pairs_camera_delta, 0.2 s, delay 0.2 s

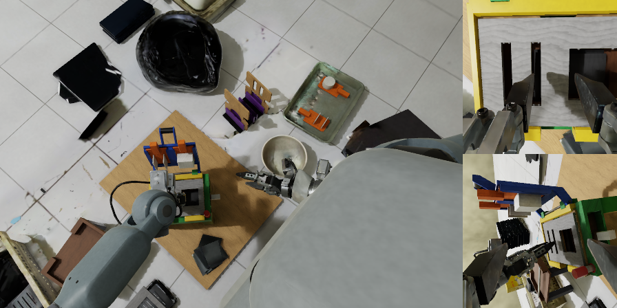R 35 74 920, -87 -13 47, 39 40 83, 78. L -182 139 999, -3 4 100, 100 -7 3, 38. Camera 1200, 0 -31 -95

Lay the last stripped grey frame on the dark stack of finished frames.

R: position x=+0 y=+0 z=+0 grip=+1 | L: position x=+1 y=+4 z=+14 rotation rx=+0.1 ry=+0.7 rz=-0.2 grip=-1
